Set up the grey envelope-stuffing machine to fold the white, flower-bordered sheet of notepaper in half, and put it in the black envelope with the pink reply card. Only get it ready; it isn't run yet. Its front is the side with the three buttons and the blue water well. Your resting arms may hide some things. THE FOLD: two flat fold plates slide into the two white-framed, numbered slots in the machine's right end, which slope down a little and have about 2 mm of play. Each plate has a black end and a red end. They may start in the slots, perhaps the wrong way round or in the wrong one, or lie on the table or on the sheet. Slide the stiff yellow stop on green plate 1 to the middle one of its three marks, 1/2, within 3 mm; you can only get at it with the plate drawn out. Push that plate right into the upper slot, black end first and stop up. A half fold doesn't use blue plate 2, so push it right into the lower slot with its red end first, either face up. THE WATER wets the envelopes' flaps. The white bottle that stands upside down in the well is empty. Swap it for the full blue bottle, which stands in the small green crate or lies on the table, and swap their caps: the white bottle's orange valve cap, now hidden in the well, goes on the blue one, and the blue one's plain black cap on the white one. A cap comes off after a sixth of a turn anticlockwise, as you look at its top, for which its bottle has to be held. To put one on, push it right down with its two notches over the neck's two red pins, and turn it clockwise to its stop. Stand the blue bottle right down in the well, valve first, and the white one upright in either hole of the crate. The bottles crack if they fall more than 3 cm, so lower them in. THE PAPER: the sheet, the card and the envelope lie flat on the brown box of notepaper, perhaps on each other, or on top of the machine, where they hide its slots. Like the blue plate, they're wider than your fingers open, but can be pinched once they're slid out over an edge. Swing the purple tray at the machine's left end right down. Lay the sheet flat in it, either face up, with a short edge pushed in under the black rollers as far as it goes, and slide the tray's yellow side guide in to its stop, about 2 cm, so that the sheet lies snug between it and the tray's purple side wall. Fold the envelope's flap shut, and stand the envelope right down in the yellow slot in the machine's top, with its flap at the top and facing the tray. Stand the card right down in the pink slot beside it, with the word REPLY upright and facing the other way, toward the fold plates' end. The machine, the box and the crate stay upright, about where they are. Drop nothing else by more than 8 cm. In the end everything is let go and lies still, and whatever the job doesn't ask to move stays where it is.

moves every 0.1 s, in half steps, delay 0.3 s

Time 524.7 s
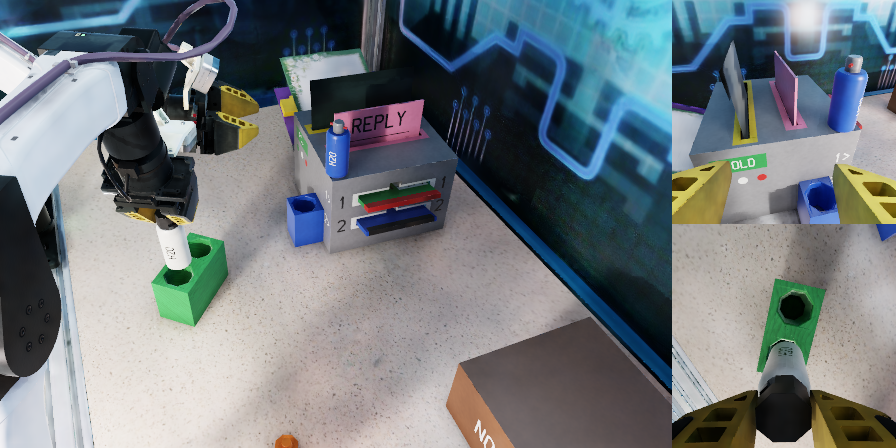C542 R450622383502597525600500491026 L475614433599509510510500401056

hold
hold
hold
R501510504500500503490
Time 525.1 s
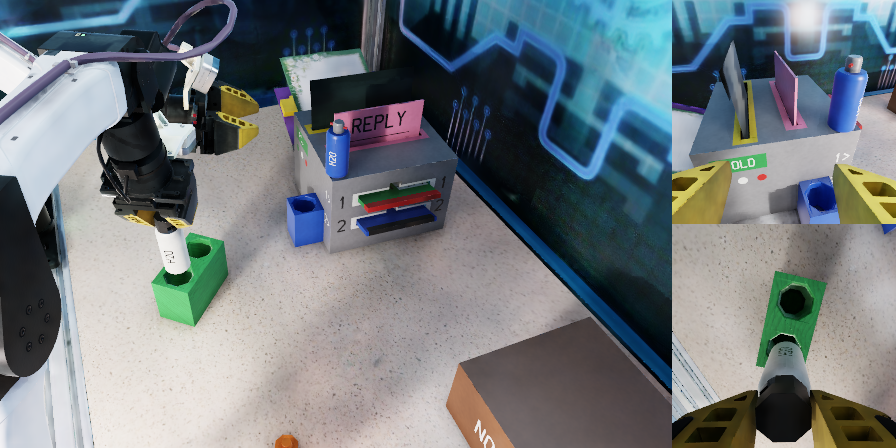C542 R450622382502597524600500492026 L475614433599509510510500401056

R501520504
R499528506496500505490
R500534507495500506490
R502526509
R500516510
R499506508504500505490
